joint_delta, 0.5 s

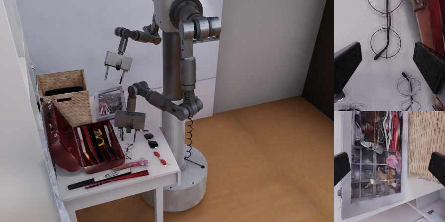R joints 101 -73 -107 -110 31 84 -66, 352 -202 206, 40 35 -85, 91 -5 41, 94. L joints -89 -81 147 -102 4 90 -131, 345 252 67, 14 1 -99, 95 -28 13, 61. Torso joints 428. Base. Camera 554 1778 1303, -23 -79 -56, -96 27 0

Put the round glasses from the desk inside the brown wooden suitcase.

L506488483552506455513499 B500500500
